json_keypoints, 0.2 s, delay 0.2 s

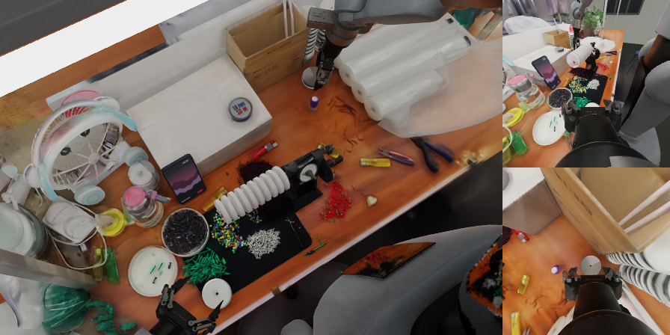R 575 -324 19, 9 13 -99, 78 -63 -1, 81. L 218 218 107, 29 -71 -64, -92 -38 0, 84. Camera 113 169 996, 31 -18 -93, -52 -86 0
{"right": {"points": [564.1, -339.4, 137.4, 535.9, -292.8, 19.2, 614.3, -355.9, 18.5]}, "left": {"points": [182.7, 302.8, 184.4, 169.8, 198.0, 107.2, 265.8, 238.0, 106.9]}}

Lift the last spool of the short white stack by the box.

{"right": {"points": [564.2, -339.9, 131.0, 546.6, -302.1, 12.4, 605.0, -349.0, 12.4]}, "left": {"points": [243.0, 254.0, 306.6, 212.1, 160.4, 220.5, 313.9, 183.2, 222.4]}}
